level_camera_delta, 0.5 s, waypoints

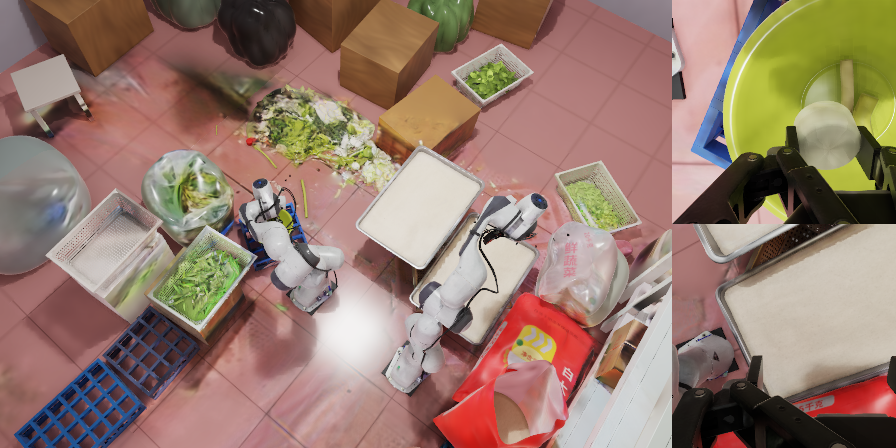R 649 1988 969, -22 98 5, 87 17 46, 88. L -280 2415 1243, 11 99 -12, -73 16 66, 45. Camera 2611, 1 89 46, 100 -1 0

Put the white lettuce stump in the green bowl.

R500500500500500500501 L499535499500500500460
